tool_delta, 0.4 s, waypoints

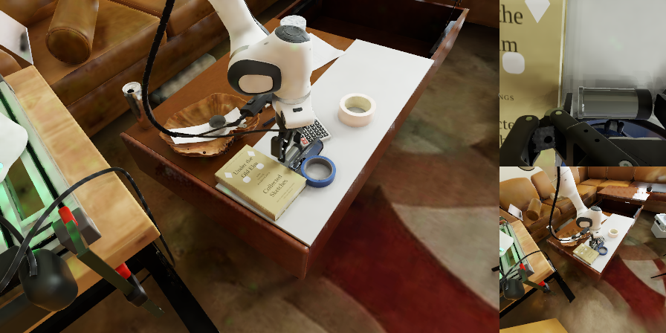R 54 659 573, -1 100 -1, 59 2 81, 80. Camera 699, -7 78 62, 100 9 0

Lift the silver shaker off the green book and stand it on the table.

R498502506499500501501
